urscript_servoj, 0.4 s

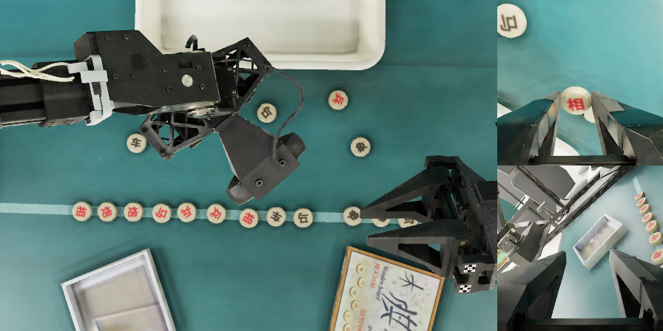R joints 5 10 76 -1 -85 46, -29 -127 140, -9 100 -1, 71 6 -71, 32. L joints 13 23 11 2 56 61, 105 55 39, 3 0 -100, -66 75 -2, 21. Camera -10 2 863, 5 1 -100, 2 -100 -1
servoj([0.0808, 0.1755, 1.3249, -0.0228, -1.4906, 0.7992]) # right
rq_move(121) # right
servoj([0.2339, 0.3958, 0.1916, 0.0408, 0.9811, 1.0630]) # left
rq_move(165) # left

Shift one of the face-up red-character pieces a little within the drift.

rq_move(123) # right
servoj([0.2373, 0.4179, 0.1910, 0.0055, 0.9473, 1.0943]) # left
rq_move(209) # left
